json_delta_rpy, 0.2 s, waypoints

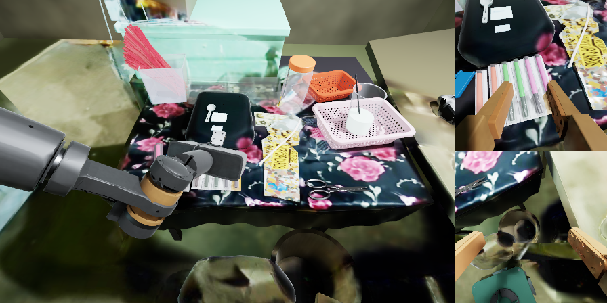R 448 -478 161, 48 -10 -87, -35 -93 -8, 72. L 683 10 127, 68 -19 -71, -27 -96 0, 27. Base. Head 0 52. Camera 341 -4 545, 64 0 -77, -1 -100 0

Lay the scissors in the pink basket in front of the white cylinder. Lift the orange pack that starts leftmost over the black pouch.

{"left": {"position": {"x": 0.0, "y": 0.0, "z": 0.1}, "rotation": {"roll": 0.0, "pitch": 0.0, "yaw": 0.1}}, "base": {"forward": 0.0, "left": -3.5, "turn_left": 1.2}, "head": {"pan": 0.0, "tilt": -0.1}}
